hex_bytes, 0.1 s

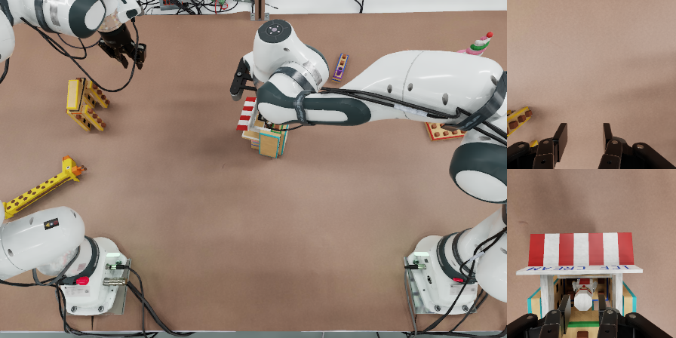R 31 869 508, -1 100 2, 26 -2 97, 34. L -396 835 670, 0 100 -1, 98 0 -18, 44. Camera 1038, -1 94 35, 100 1 0

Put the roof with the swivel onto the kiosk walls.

7AB81B708802800830297800800800800800800857
